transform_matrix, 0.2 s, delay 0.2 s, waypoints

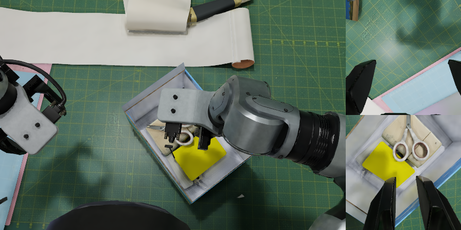R 257 -66 138, 7 23 -97, 99 -14 3, 20. L 237 197 152, -18 -19 -96, -76 65 1, 81. Camera 110 -22 695, 28 1 -96, 3 -100 0
right matrix: 0.130 0.989 0.066 0.257 0.963 -0.142 0.231 -0.066 0.238 0.033 -0.971 0.138; gripper: 0.020
left matrix: -0.622 -0.763 -0.179 0.237 -0.738 0.647 -0.192 0.197 0.262 0.012 -0.965 0.152; gripper: 0.081

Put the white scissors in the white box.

right matrix: 0.116 0.993 0.033 0.253 0.969 -0.120 0.218 -0.142 0.220 0.007 -0.975 0.143; gripper: 0.062
left matrix: -0.623 -0.762 -0.177 0.236 -0.738 0.647 -0.191 0.196 0.260 0.012 -0.966 0.152; gripper: 0.082
